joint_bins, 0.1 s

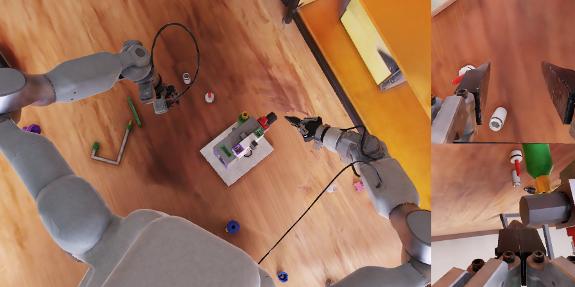R joints 10 55 -93 60 -102 -20 42, 539 -49 241, 13 86 -49, -97 21 11, 0. L joints -6 -22 71 -89 17 -28 45, 408 322 205, 3 -27 -96, -62 75 -23, 43. Camera 122 3 1427, 19 10 -98, 46 -89 0

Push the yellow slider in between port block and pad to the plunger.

128 128 128 128 128 128 128 0 134 129 123 128 132 128 128 109
